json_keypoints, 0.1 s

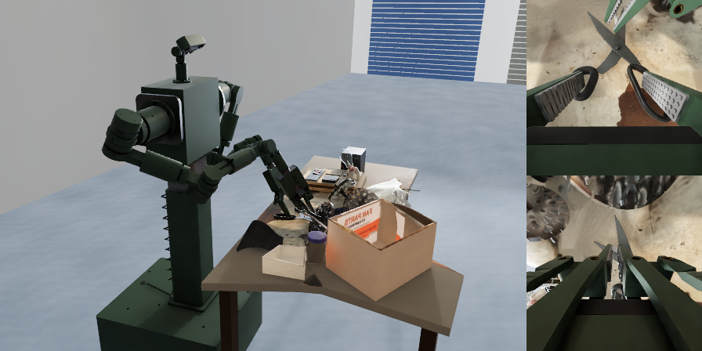R 509 94 37, 43 29 -86, -61 -61 -51, 8. L 433 124 10, 55 -17 -82, -28 -96 0, 84. Camera 949 -1674 859, -32 88 -34, 94 34 0
{"right": {"points": [458.3, 59.1, 139.8, 517.7, 102.1, 43.8, 500.9, 85.2, 29.9]}, "left": {"points": [367.2, 143.5, 107.7, 418.5, 73.8, 9.7, 448.1, 173.5, 9.4]}}

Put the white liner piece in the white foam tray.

{"right": {"points": [458.2, 59.3, 139.8, 515.3, 99.8, 41.9, 503.2, 87.5, 31.8]}, "left": {"points": [367.3, 143.4, 107.9, 418.6, 73.8, 9.7, 448.3, 173.6, 9.6]}}
